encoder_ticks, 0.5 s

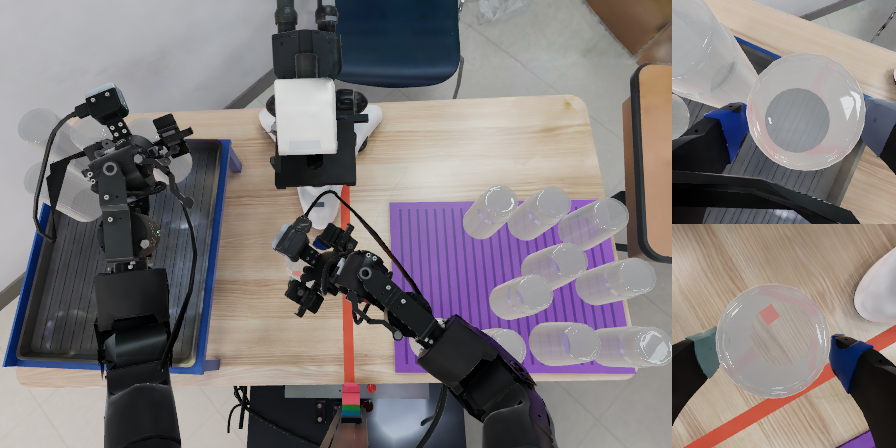R joints 30 8 -52 84 27 10 -52, 292 75 125, 28 48 -83, 86 -50 0, 67. L joints -50 -26 10 60 -22 19 59, 477 328 246, 63 28 -72, 40 -91 0, 66. Camera 141 -13 868, 29 4 -96, 0 -100 -5
2387,2137,1459,3003,2359,2157,1459,67,1480,1750,2167,2731,1800,2269,2722,66

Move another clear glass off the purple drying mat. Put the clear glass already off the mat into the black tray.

2383,2133,1447,2945,2344,2171,1513,50,1482,1761,2164,2659,1787,2247,2655,50
